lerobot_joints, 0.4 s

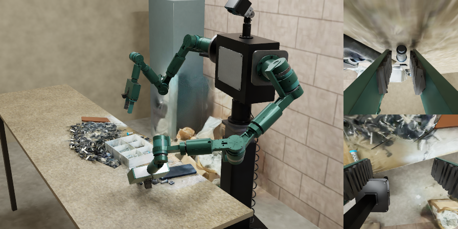R joints -76 62 116 -120 31 127 8, 444 -443 107, 26 4 -96, -1 -100 -4, 80. L joints 34 64 -41 -42 -100 65 -104, 562 235 19, 6 -74 -67, 100 9 0, 24. Camera 947 1676 862, -32 -88 -34, -94 34 0
{"right_j1.pos": -75.8, "right_j2.pos": 62.4, "right_j3.pos": 115.7, "right_j4.pos": -120.3, "right_j5.pos": 31.5, "right_j6.pos": 126.9, "right_j7.pos": 8.2, "right_grip.pos": 100, "left_j1.pos": 33.5, "left_j2.pos": 64.3, "left_j3.pos": -41.0, "left_j4.pos": -42.2, "left_j5.pos": -100.0, "left_j6.pos": 64.6, "left_j7.pos": -103.9, "left_grip.pos": 30}

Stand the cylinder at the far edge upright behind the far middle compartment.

{"right_j1.pos": -75.8, "right_j2.pos": 62.4, "right_j3.pos": 115.7, "right_j4.pos": -120.3, "right_j5.pos": 31.5, "right_j6.pos": 126.9, "right_j7.pos": 8.2, "right_grip.pos": 100, "left_j1.pos": 33.9, "left_j2.pos": 64.1, "left_j3.pos": -41.0, "left_j4.pos": -43.2, "left_j5.pos": -99.8, "left_j6.pos": 64.0, "left_j7.pos": -104.3, "left_grip.pos": 7}
